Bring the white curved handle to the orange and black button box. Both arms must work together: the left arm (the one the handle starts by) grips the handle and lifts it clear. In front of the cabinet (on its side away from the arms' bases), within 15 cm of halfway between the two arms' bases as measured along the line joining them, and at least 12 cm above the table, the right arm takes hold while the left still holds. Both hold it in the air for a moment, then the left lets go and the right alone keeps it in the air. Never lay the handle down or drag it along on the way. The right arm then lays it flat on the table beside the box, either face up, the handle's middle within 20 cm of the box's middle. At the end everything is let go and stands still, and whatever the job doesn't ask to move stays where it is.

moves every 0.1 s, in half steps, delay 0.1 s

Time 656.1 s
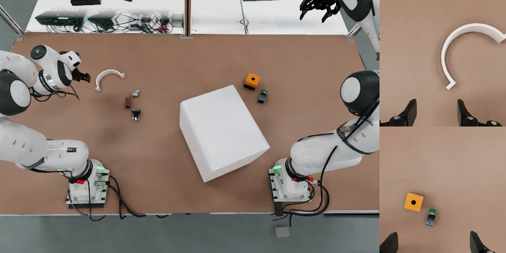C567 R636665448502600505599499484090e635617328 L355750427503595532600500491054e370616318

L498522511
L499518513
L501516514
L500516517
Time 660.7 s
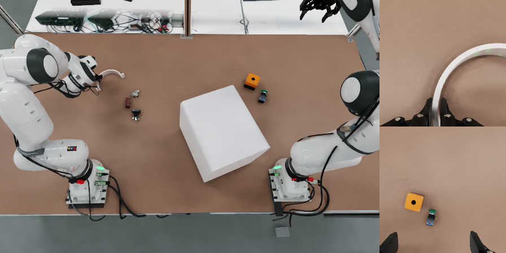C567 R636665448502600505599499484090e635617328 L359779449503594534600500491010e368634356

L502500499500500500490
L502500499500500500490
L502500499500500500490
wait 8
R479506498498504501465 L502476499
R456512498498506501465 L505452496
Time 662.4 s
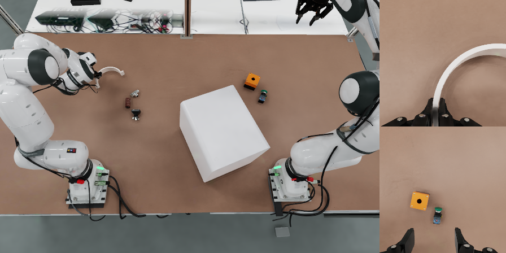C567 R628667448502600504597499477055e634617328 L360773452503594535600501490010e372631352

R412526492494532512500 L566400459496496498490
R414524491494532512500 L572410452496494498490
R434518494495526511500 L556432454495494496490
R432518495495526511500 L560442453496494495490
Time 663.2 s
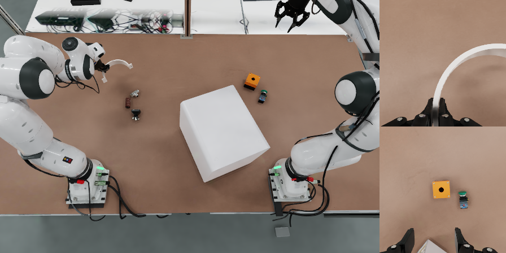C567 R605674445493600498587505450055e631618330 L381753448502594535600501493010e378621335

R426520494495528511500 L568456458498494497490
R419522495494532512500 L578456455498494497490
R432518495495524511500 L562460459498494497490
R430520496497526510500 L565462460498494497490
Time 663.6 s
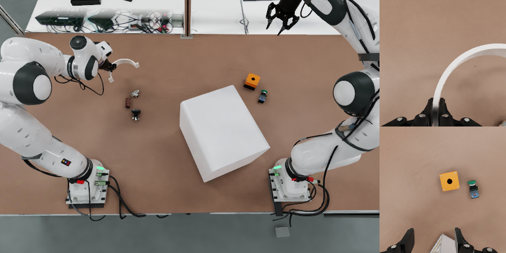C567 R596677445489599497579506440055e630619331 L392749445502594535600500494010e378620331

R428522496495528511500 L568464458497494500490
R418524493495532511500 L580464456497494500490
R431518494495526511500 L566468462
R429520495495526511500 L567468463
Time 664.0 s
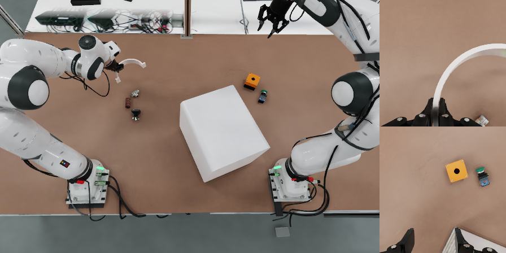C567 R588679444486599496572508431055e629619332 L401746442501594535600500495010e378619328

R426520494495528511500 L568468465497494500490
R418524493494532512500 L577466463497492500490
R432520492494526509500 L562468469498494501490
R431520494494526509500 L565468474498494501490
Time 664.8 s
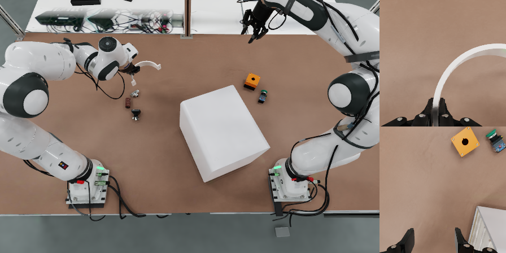C567 R567686443477597496550508414055e626620333 L426742434502594534600499498010e381618325

R428520493495528511500 L566476479500492503490
R418524493494532512500 L576476479500492503490
R432520492495526511500 L561478485501494504490
R432522492494526509500 L565482487501494504490
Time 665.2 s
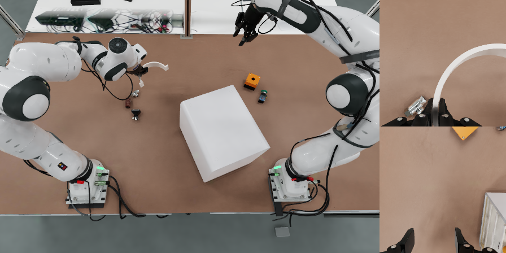C567 R557689442473596497538508408055e625620334 L438740431502594534600498500010e383618324

R430524492494528512500 L569488489501492504490
R421526494494532512500 L581490488501492504490
R435522493494526509500 L567494493501492504490
R432524492494526509500 L571496495501492504490
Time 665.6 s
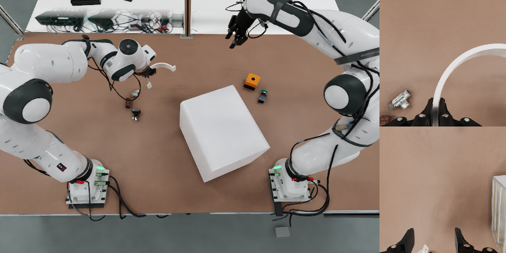C567 R549693442469595499527507404055e623621334 L447738428502594533600498501010e385618324

R430524492494528512500 L574498496501492504490
R422526492492532513500 L582496494501492504490
R437522492493526510500 L568496498501494504490
R435524493493526510500 L570496498502494506490
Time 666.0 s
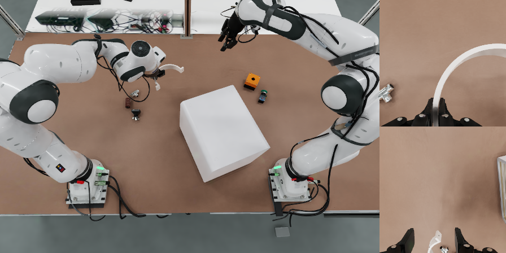C567 R539697441465594501513505401055e621622336 L460738424501594533600498503010e390620326

R431526494494528512500 L572496497502492506490
R424532494494532512500 L582496494502492506490
R437526492494526509500 L569496496502492506490
R438530491494522509500 L568498498504494505490
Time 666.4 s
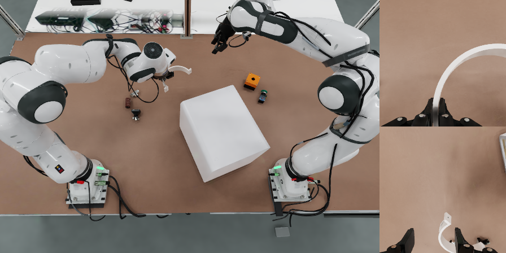C567 R530701441462592503500503400055e619623337 L471738422500595532600498504010e394621328

R442528493494520509500 L561498502504494505490
R446528495496518508500 L554498503504494505490
R449528495496516508500 L550496503504494505490
R456522495496514505500 L541496505504494505490
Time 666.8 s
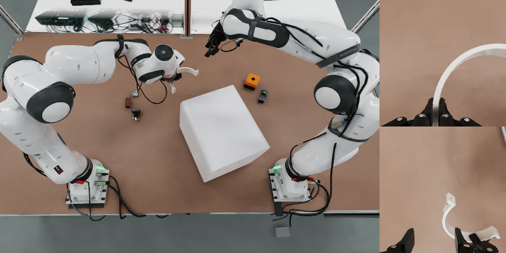C567 R523706440460592505492502400055e617624339 L480738420500595532600498505010e399623329

R465520496496510505500 L534494505504494505490
R472516496498508504500 L526494505504494505490
R476514498498506504500 L522494506504494505490
R479514498498506504500 L519494506504494505490
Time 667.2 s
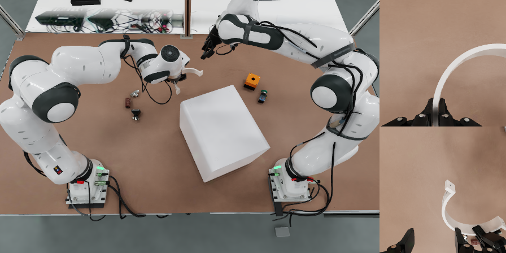C567 R519709440459591505489501401055e615625340 L485739419500595532600498506010e401625330

R479514498 L519494506504494505490
R478514497 L519494506504494505490
R480510497 L515494507504496505490
R482506496 L510496507504496505490
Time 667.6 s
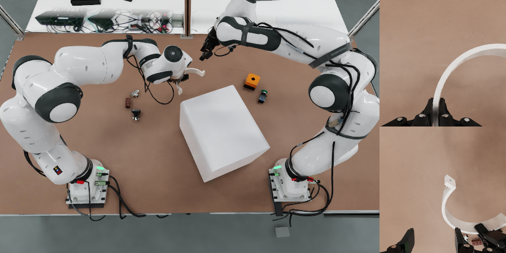C567 R518712440459591505489500401055e614626341 L488738419500595532600498506010e402625331

R486500498 L506496508504496505490
R488498497 L502496509504496505490
R488496497 L500494507504494505490
R488496497 L500494507504494505490
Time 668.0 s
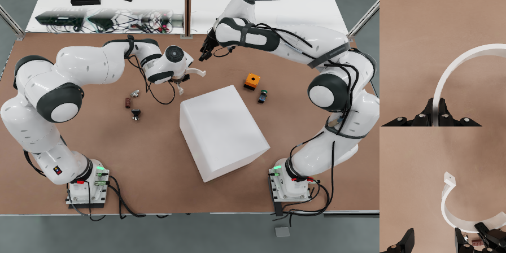C567 R518712440459591505489500401055e614626342 L488739419500595532600498506010e403626331

R490498497 L500494507504496505490
R493498498 L502496506
L499500506
L498502504
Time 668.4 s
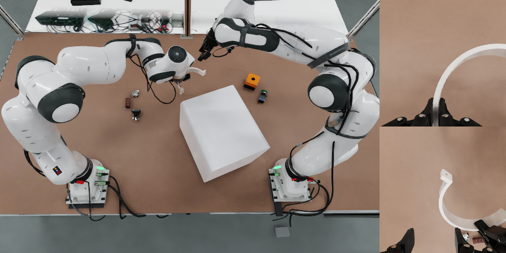C567 R516712440458591505487500401055e614626341 L489738419497594533600500508010e404626331

L497502502
hold
hold
hold
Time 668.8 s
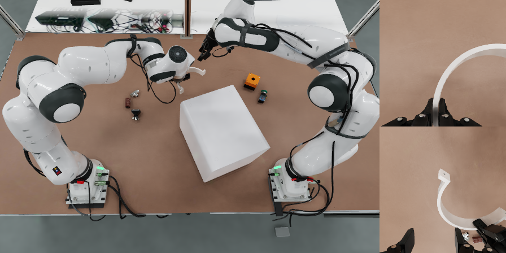C567 R516712440458591505487500401055e614626342 L488738420497594534600500508010e404626331

hold
R497522500
R496544501
R488570501
R484588502
R484574502
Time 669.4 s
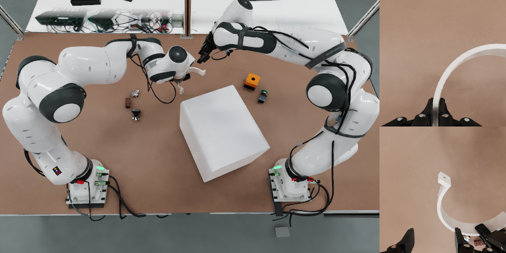C567 R515720440458591506485499401055e613628344 L488738420497594534600500508010e404626331

R482570503503494500500
R482558503503494500500
R484548502503494500500
R486542501503494500500
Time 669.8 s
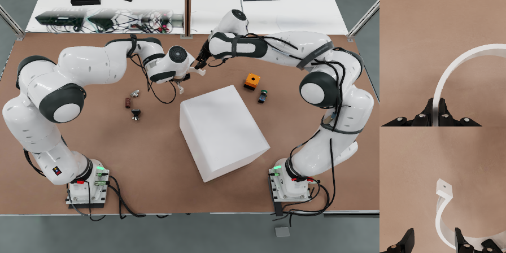C567 R513731440458591506485499401055e610631347 L488738420497594534600500508010e404626331

R487536502503494500500
R487530502503494500500
R490524503503494500500
R490518503503494500500
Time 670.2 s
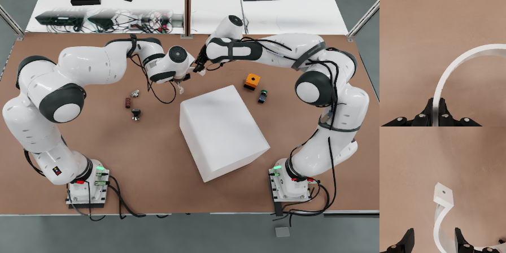C567 R511736440458591506485499401055e608633349 L488738420497594534600500508010e404626331

R490514503503494500500
R490514503503492500500
R491512504502492499500
R489512505503494500500
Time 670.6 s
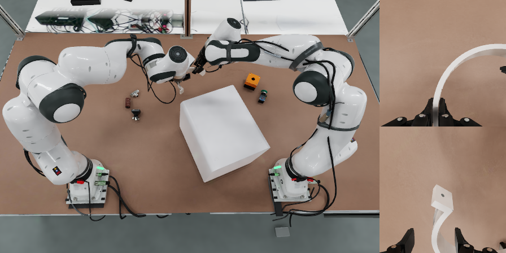C567 R510739439458591506485499401055e607634350 L488738420497594534600500508010e404626331

R490508507503494500500
R490504507503494500500
R493502508503494500500
R493498508503494500500
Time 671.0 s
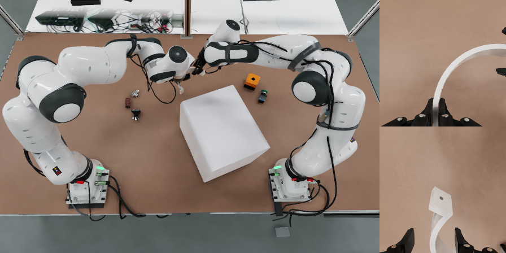C567 R510740439458591506485499401055e607635351 L488738420497594534600500508010e404626331

R493496508503494500500
R493496508503494500460
R493498508500494500460
R496500505500496500460
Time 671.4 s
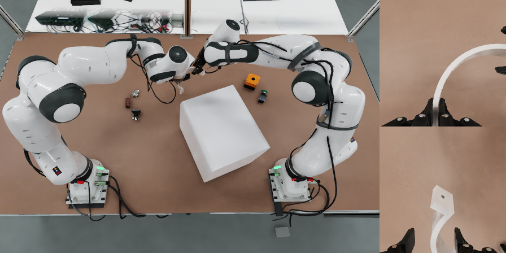C567 R509740440458591506487500401037e607635351 L488738420497594534600500508010e404626331

R497502502500498500463
R500502500499498498479
R504500502499500498486
R506500501499500498490
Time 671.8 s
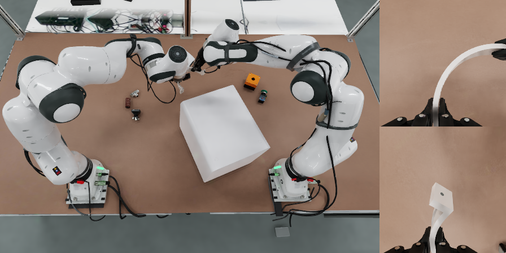C567 R508740440458590505488500401010e606635352 L488738420497594534600500508010e404626331

R506500501499500498490
R506500501500500500490
R506500501
R506500501
R506500501
R506500501
R506500501
R506500501
R506500501
R506500501
R506500501
R506500501
R506500501
R506500501
R506500501
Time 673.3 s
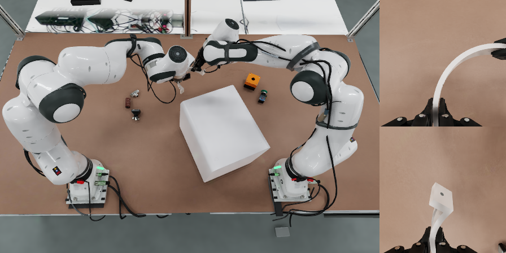C567 R508740440458590505488500401010e606636352 L489738420497594534600500508010e404626331

R506500501
R506500501
R506500501
R504500502 L496500498500500500525
R504500502 L496500498500500500525
R504500502 L496500498498500501525
L498498501500500500514
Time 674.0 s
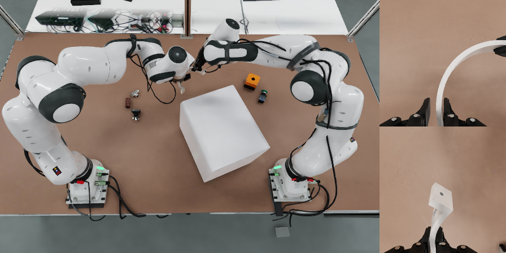C567 R509740441458591505488500401010e607636352 L488738419497594534600500508026e404626331

R491498492 L501498504
R490496490 L501498504
R490496490 L501498504
R490496490 L501498504
R491496492 L501498504
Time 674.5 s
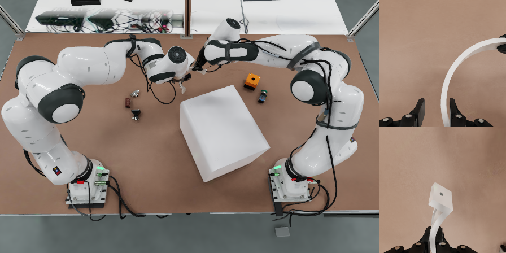C567 R510740441458591505488500401010e607636352 L488738419497594534600500508034e404626331

R494498495 L501500504
L501500504
L501500504
L502484499
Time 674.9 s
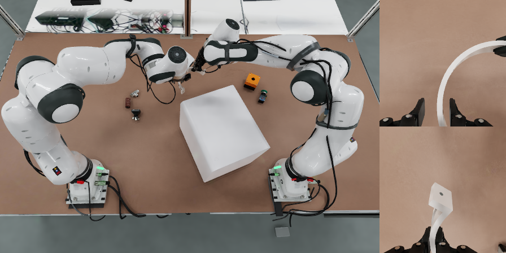C567 R509740440458590505489500401010e607636352 L488738419497594534600500508034e403626331

L501468492
L497442480
L494420468
L494428468
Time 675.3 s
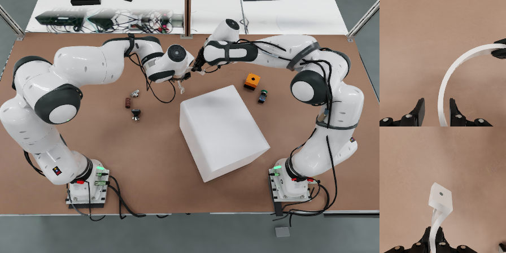C567 R508740440457590505488500401010e607635352 L488732418497594535600500508034e401624329

R518500504500498497490 L484428462
R533500508500494497490 L475432456
R543500511500494497490 L468438454
R566502516502484499490 L462442451
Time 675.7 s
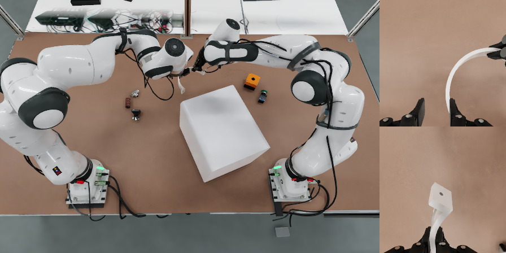C567 R510740441458591506487500401010e608635352 L485720415497593536600501508034e395620323

R584504520500474500490 L453444450
R587504518498470501490 L456454453
R589504517497468502490 L460464460
R585506515498466504490 L467474465
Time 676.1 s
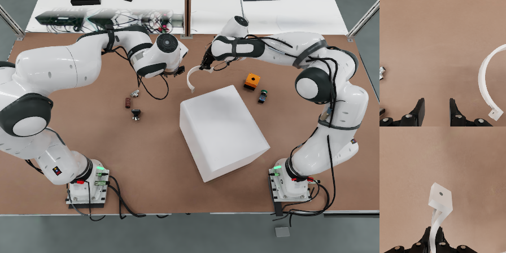C567 R524741445460591502498501400010e612634353 L479712410496593536600501508034e389617317

R584508513498464504490 L472480468
R556504506498474504490 L482488476
R555508507496472505490 L490496483
R558512507498470507490 L498500487
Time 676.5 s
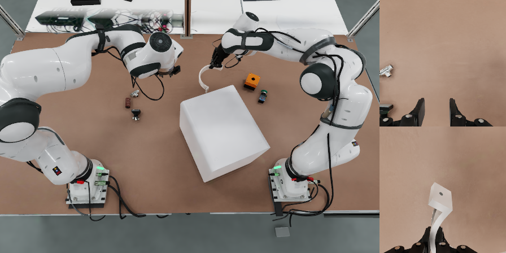C567 R536743448461592497511501401010e617634355 L475709407496593536600501508034e385616314

R568518512498466507490 L500502490
R549514513498474507490 L503502490
R550524518498474507490 L504502492
R550534518498470507490 L502502493
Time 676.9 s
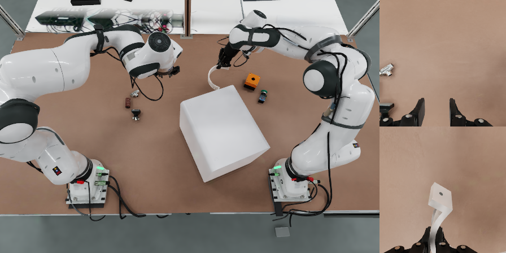C567 R546745449462592493522501402010e620634356 L475709407497594535600501508034e384616313

R558546522498466507490 L502500496
R542538524498474507490
R543546528498472507490
R542556531499468506490
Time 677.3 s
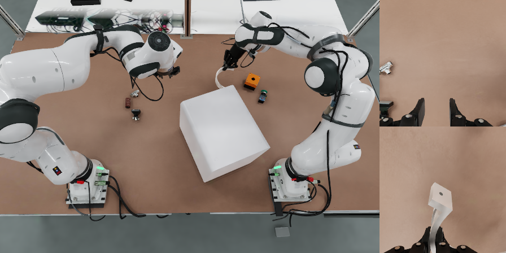C567 R556750450462592487534501406010e623636359 L475709406497594534600500508034e384616313

R548566532498464504490
R551580532500462503490
R548590535500462503490
R538584532500466503490
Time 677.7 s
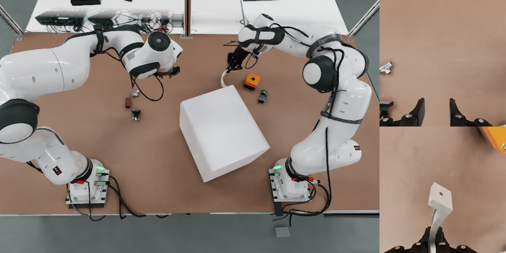C567 R563760451464592482548501412010e624641365 L475709406497594534600500508034e384616313

R526580528498472504490
R516570525498478504490
R511560522498482504490
R510546520500486503490
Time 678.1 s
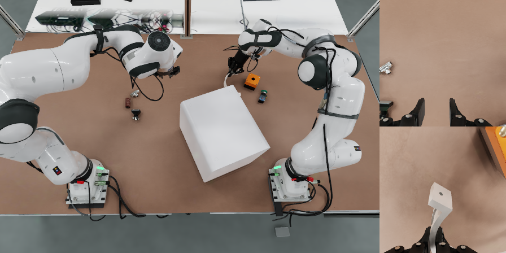C567 R566770453465591478556501417010e625647370 L475709406497594534600500508034e384616313

R509540518500488503490
R509536518500490503490
R509534518501492502490
R507534520501492502490
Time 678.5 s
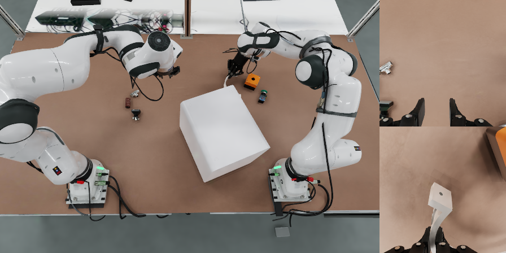C567 R567774453466591477557501418010e625650372 L475709406497594534600500508034e384616313

R507532520501492502490
R504532519501492502490
R504532519501494502490
R504530519502494503490
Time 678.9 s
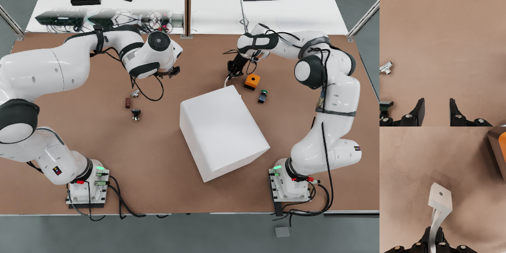C567 R567776453466591476557500418010e625651373 L475709406497594534600500508034e384616313

R504528519502494503490
R504522519502492503490
R504518519502492503490
R504516519501494502490
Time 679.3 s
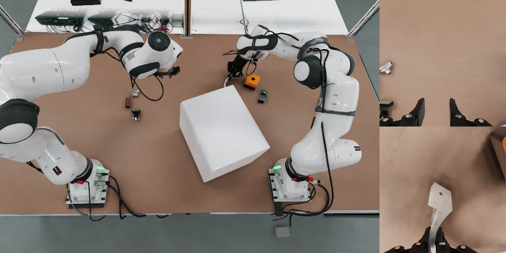C567 R567778453466591476558500418010e625652374 L475709406497594534600500508034e384616313

R504516519501494502490
R504516519501494502490
R503516515501494502490
R503512510
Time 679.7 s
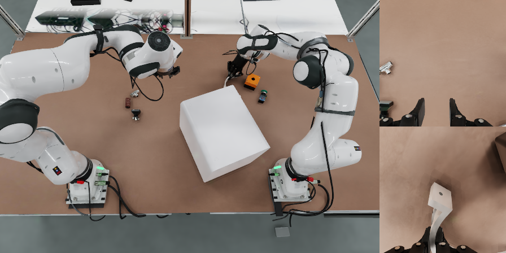C567 R568779454466591477558501419010e625653374 L475709406497594534600500508034e384616313

R501506504
hold
hold
R500496497
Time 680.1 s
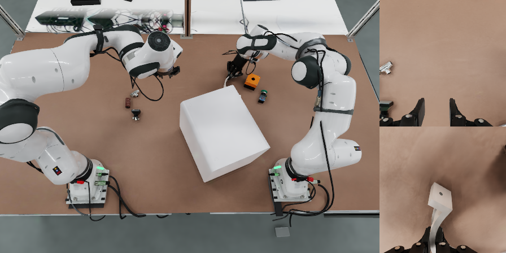C567 R568780456466591476560502420010e625655376 L475709406497594534600500508034e384616313

R502498496
R502498496
R502498496
R502498496
R501498494
R499498496
R499498496
R499498496
R499498496
R499498496
R499498496
R499498496
R499498496
R500498497
R500502497
R500506497
R502508499
R502512499
R502516499
R502520499
R502524499
R502528499
R502528499
R502528499
R502528499
R502528499
R500500500
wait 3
R500500500500500500525
R500500500500500500525
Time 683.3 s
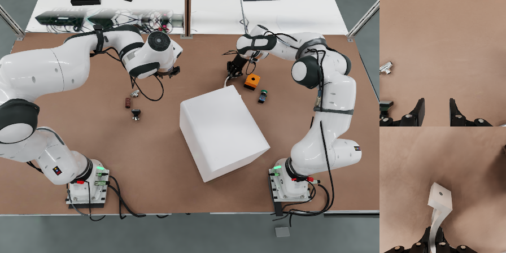C567 R568780455466591476560501420010e625655376 L475709406497594534600500508034e384616313

R500500500500500500525
R500500500500500500514
hold
hold
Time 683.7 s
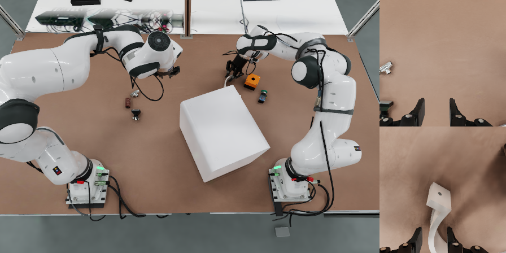C567 R568781455466591476560501420035e625655375 L475709406497594534600500508034e384616313

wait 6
R506480505
R513460511
R518420514
R523388515
R522366513
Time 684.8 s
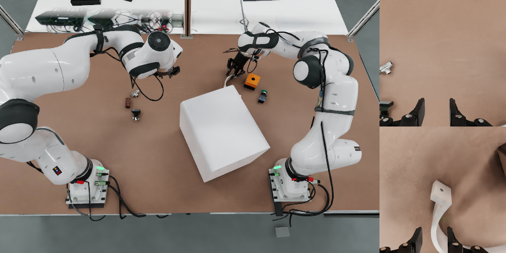C567 R569773457466591476560502420035e626651373 L475709406497594534600500508034e384616313

R518356511
R512376509
R505402506
R499444506497506500500
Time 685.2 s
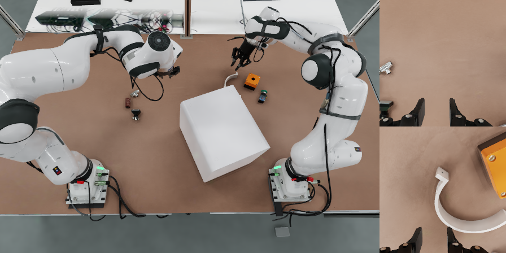C567 R572752458466591477562503422035e628644368 L475709406497594534600500508034e384616313

R496478505497506500500
R495498506494506499500
R496506505494506499500
R495506506494506499500
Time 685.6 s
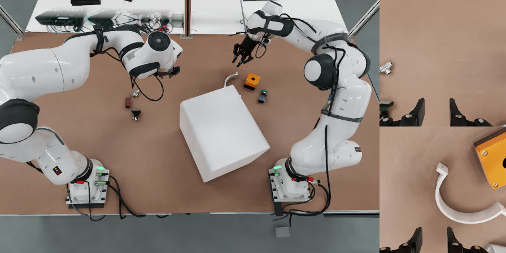C567 R572748457466591477562503422035e628642366 L475709406497594534600500508034e384616313

R496506508497506500500
R495506511
R495506511
R494504509
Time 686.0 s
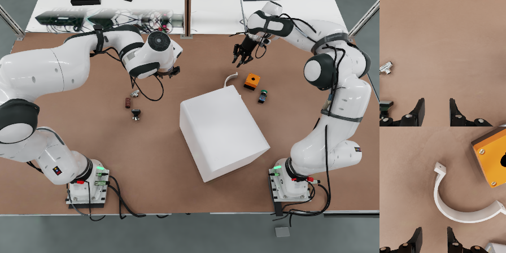C567 R573749457466591476560502420035e628642366 L475709406497594534600500508034e384616313

R495502506
R495500504
R496498501
R497498500
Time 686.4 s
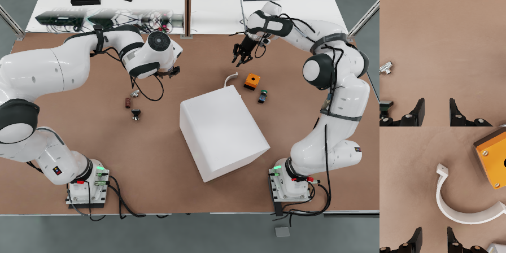C567 R572749459466591476560502420035e628643367 L475709406497594534600500508034e384616313

hold
hold
hold
hold
